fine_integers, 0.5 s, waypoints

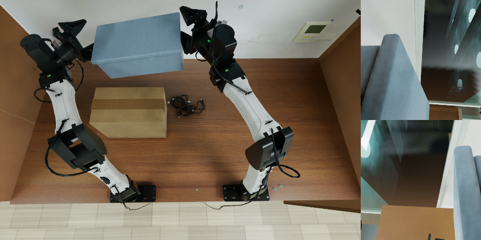R 534 28 459, 80 60 6, 4 4 -100, 94. L 544 370 404, 84 -54 -3, 4 2 100, 94. Camera 6 44 902, 37 -1 -93, -1 -100 0
53379,2835,45914,-13914,6973,-7328,9400,54437,37028,40365,14336,8156,7402,9400

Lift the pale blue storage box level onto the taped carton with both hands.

54464,3779,41245,-14506,7310,-6880,9400,54192,38131,41905,13901,8788,8129,9400
